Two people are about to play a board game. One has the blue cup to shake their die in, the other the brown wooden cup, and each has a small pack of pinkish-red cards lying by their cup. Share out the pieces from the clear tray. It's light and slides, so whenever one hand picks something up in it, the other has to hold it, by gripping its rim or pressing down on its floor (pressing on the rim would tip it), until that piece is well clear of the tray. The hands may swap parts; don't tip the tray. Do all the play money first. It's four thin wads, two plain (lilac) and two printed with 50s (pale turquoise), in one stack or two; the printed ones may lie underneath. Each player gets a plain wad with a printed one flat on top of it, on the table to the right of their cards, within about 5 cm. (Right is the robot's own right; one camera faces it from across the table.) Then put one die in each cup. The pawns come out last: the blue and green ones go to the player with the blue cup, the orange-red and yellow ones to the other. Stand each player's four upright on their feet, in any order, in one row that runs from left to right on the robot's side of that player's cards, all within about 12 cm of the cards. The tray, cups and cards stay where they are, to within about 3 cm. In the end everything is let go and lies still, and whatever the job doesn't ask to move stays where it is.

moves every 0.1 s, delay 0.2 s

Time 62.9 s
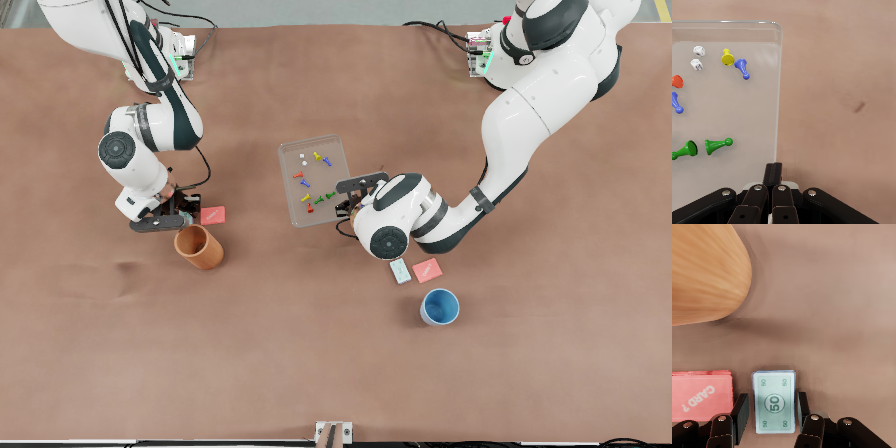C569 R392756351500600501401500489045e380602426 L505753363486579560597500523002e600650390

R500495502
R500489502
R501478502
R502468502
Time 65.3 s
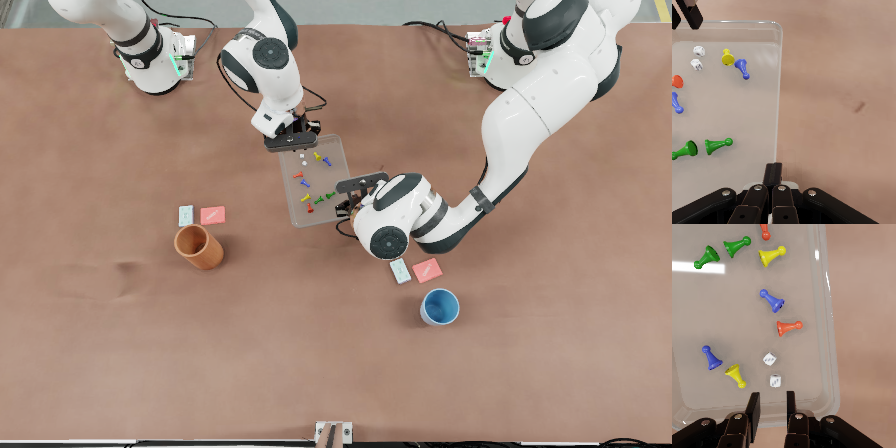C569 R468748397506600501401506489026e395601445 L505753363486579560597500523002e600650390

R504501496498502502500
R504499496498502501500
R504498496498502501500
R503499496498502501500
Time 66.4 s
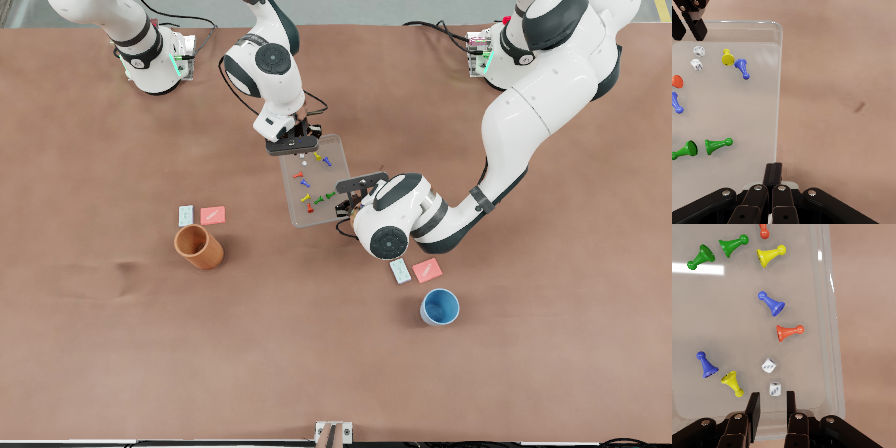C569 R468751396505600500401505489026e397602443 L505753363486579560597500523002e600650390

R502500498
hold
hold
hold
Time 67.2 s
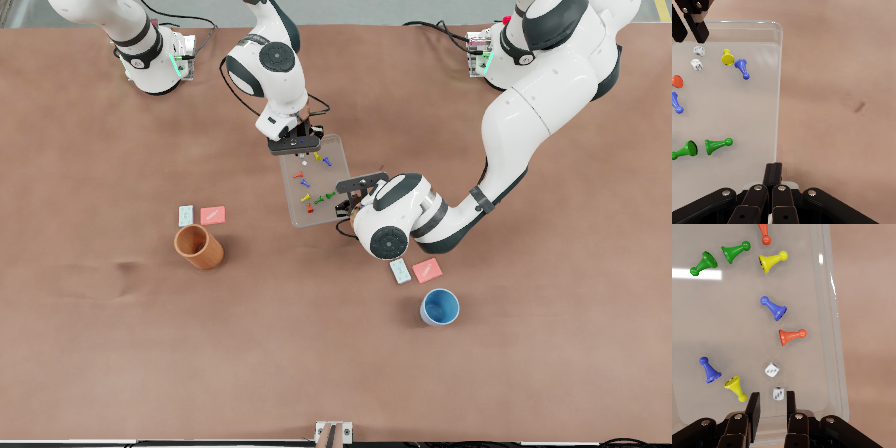C569 R469751396504600498401504490026e397603443 L505753363486579560597500523002e600650390

hold
hold
hold
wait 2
R499504501
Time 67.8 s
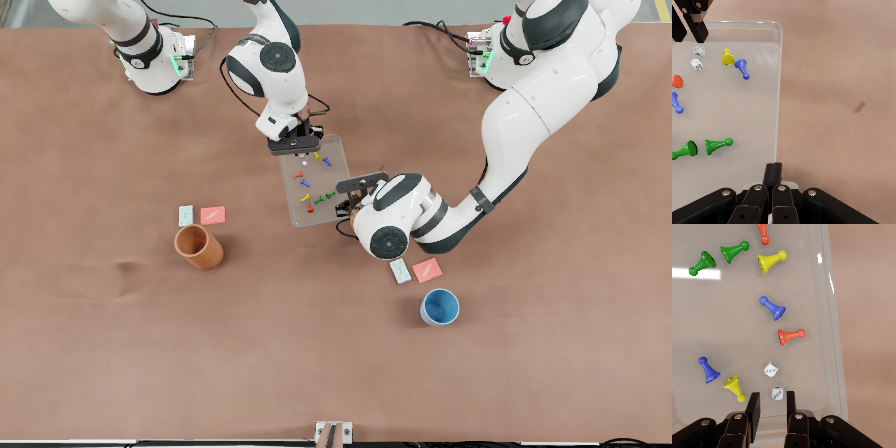C569 R469751396504600498401504491026e398603443 L505753363486579560597500523002e600650390

R498508501501500501500
R498513501
R499517500501500502500
R500517500501499502500
R502516499501499502500
R503513499
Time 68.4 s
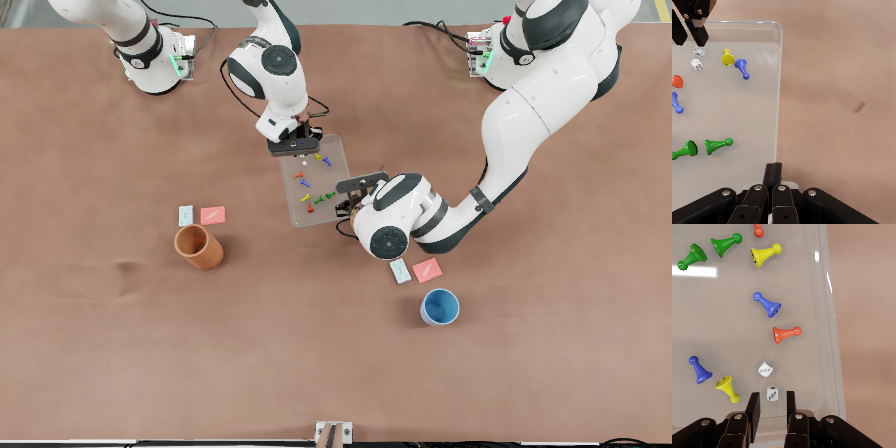C569 R468754396502600499400502490026e399604443 L505753363486579560597500523002e600650390

R503510499
R502506499
R502504500
R502502500
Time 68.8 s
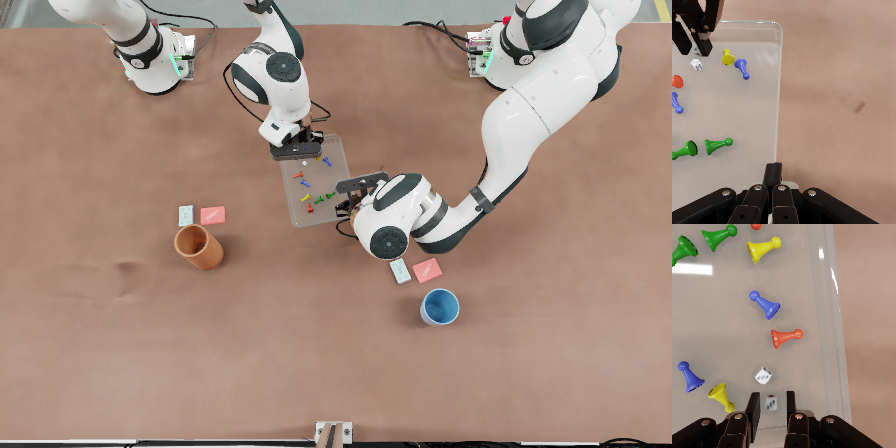C569 R468757396500600500400500490026e401606442 L505753363486579560597500523002e600650390

R501502500
R501502500
R501502500
R501502501
R501502501
R501502500
R501502500
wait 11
R500499499500500500475
R500500500500500500475
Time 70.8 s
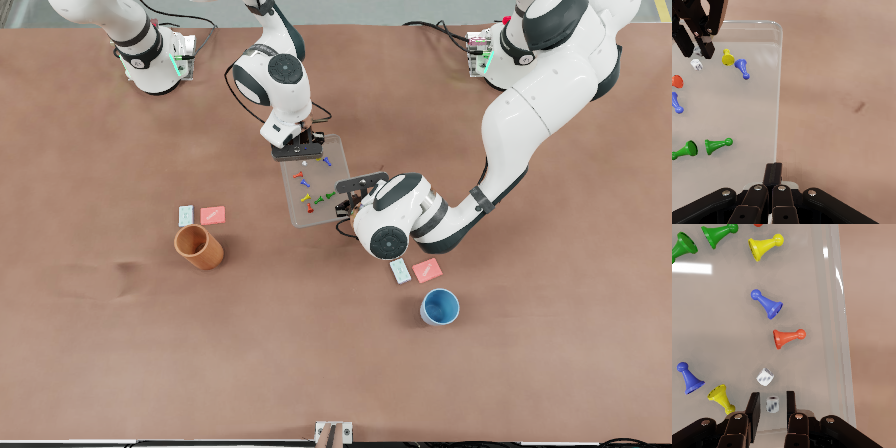C569 R468757396500600500400500490026e402606441 L505753363486579560597500523002e600650390

R500500500500500500475
R500500500500500500491
R500500500500500500491
R500500500500500500491
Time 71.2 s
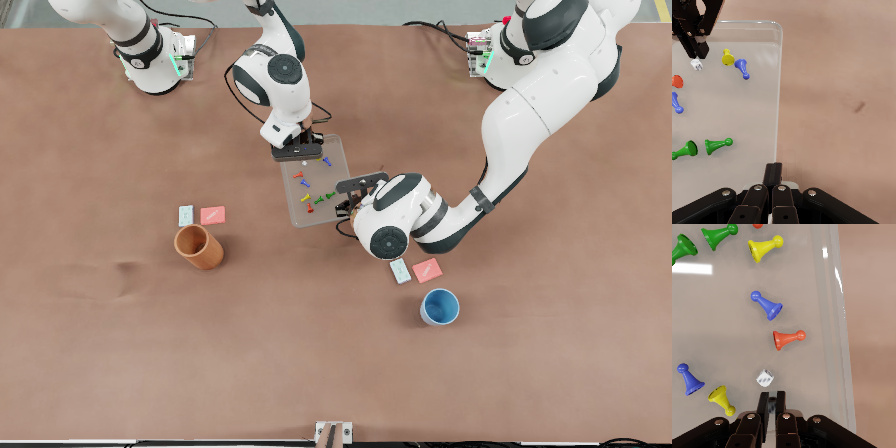C569 R468757396500600500400500490010e402606441 L505753363486579560597500523002e600650390

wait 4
R500494500
R500488500
R499476500
R498464501
R489451494
R480442487
R462440469
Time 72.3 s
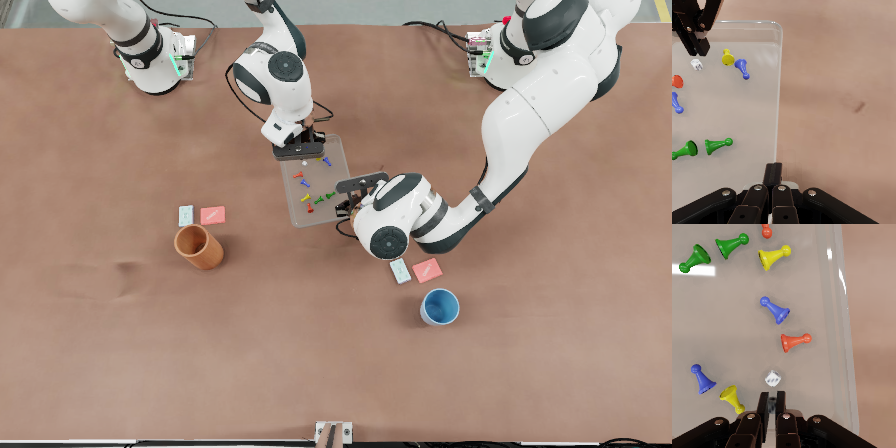C569 R470752395501600500401501490010e399604442 L505753363486579560597500523002e600650390

R448442456
R436452444
R430461440
R429468440
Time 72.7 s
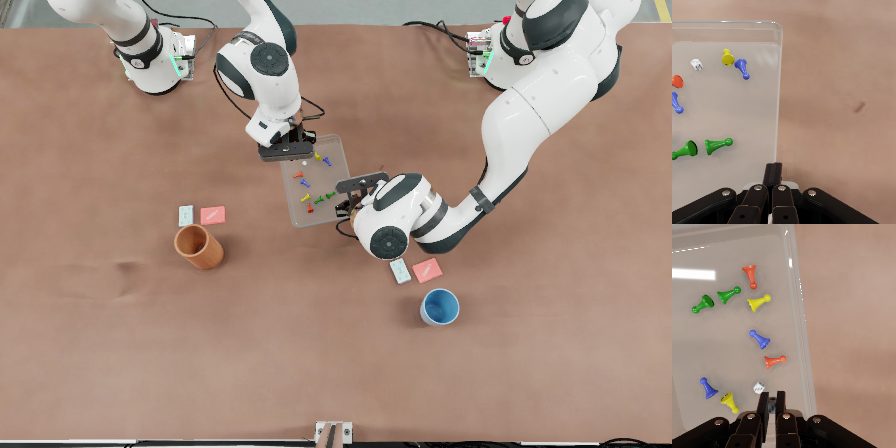C569 R463739384501600499400501490010e391599443 L505753363486579560597500523002e600650390

R431472441
R435472441
R438471440
R440470438
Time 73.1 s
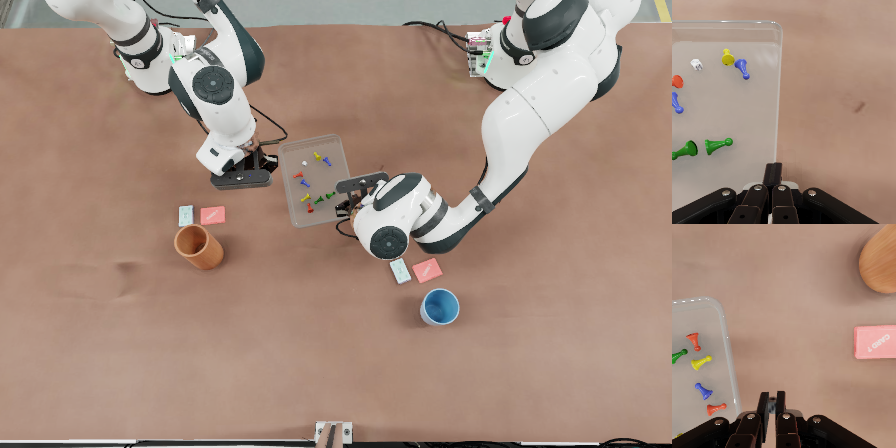C569 R442730362501600499400501491010e382596440 L505753363486579560597500523002e600650390

R442470437
R446474439
R450478440
R463490452
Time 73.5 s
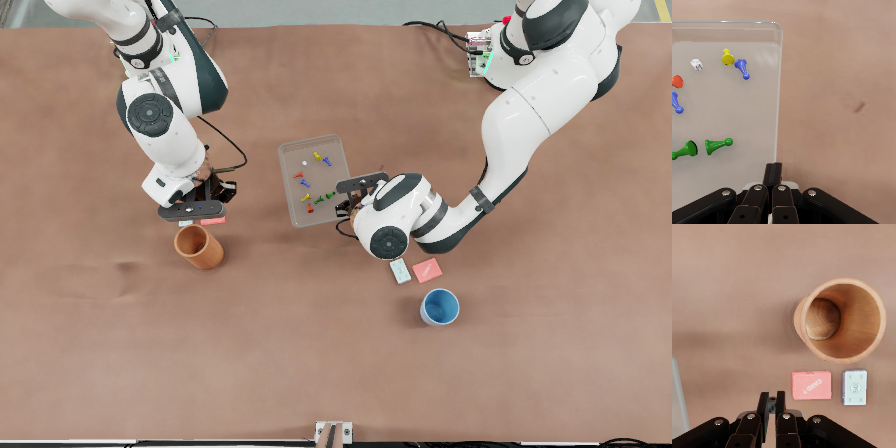C569 R419720339500600498400500490010e377597436 L505753363486579560597500523002e600650390

R476499463503500500491
R491510480503500499491
R502516492503500499491
R507516499503500498491
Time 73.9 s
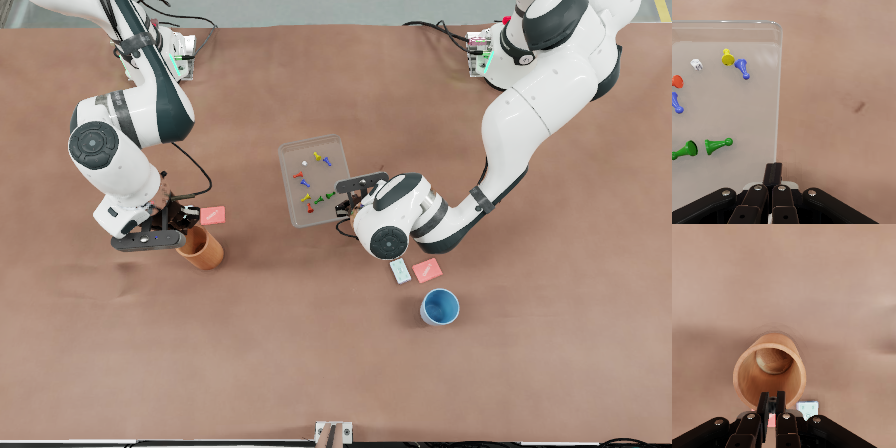C569 R407717326499600497400499490010e376599431 L505753363486579560597500523002e600650390

R508513501503500498491
R508508500502500497491
R508504500501500497491
R508501500501500497491
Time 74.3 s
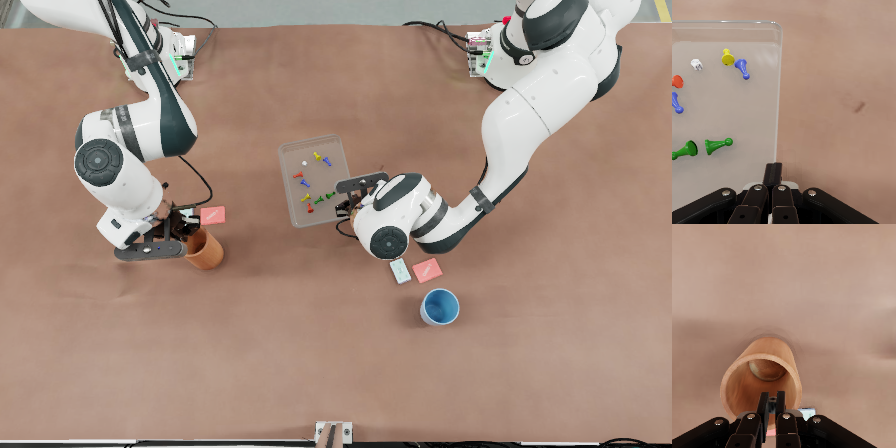C569 R406723324498600500401498490010e378601427 L505753363486579560597500523002e600650390

R507500500
R507499500500500497491
R507499500500500497491
R507499501501500497491
R507499502501500497491
